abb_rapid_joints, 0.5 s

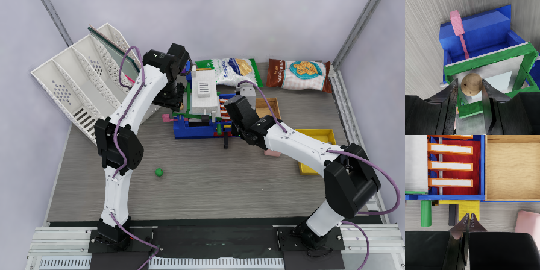R joints 39 94 66 -20 27 28, 362 -94 137, 74 2 -68, 1 -100 -2, 0. L joints -25 126 130 -86 -12 -103, 420 121 181, 20 13 -97, 97 -18 18, 29. Camera -140 21 964, 49 2 -87, -1 -100 -2
T_ROB_R: MoveAbsJ [38.9,93.9,65.9,-20.5,27.3,28.3], vmax, fine, tool0;
T_ROB_R: g_MoveTo 0.0;
T_ROB_L: MoveAbsJ [-24.8,126.0,129.8,-85.8,-11.8,-103.3], vmax, fine, tool0;
T_ROB_L: g_MoveTo 28.5;

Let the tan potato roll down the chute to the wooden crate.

T_ROB_L: MoveAbsJ [-25.1,125.4,129.9,-85.2,-10.5,-104.2], vmax, fine, tool0;
T_ROB_L: g_MoveTo 0.0;
